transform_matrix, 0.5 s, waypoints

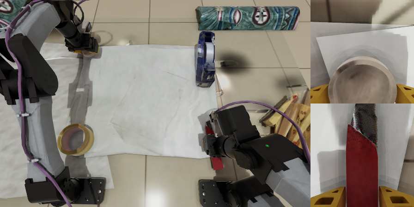R 154 -210 23, 23 2 -97, 7 -100 0, 28. L 550 305 34, 24 -3 -97, -4 -100 2, 56. Camera 72 -13 546, 40 1 -92, 2 -100 -1
right matrix: 0.970 0.072 0.232 0.154 0.069 -0.997 0.021 -0.210 0.233 -0.004 -0.972 0.023; gripper: 0.028
left matrix: 0.970 -0.035 0.240 0.550 -0.029 -0.999 -0.029 0.305 0.241 0.021 -0.970 0.034; gripper: 0.056

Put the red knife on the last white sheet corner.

right matrix: 0.948 0.036 0.317 0.175 0.034 -0.999 0.013 -0.209 0.318 -0.001 -0.948 0.030; gripper: 0.014
left matrix: 0.962 -0.032 0.270 0.559 -0.030 -0.999 -0.011 0.307 0.270 0.003 -0.963 0.034; gripper: 0.043
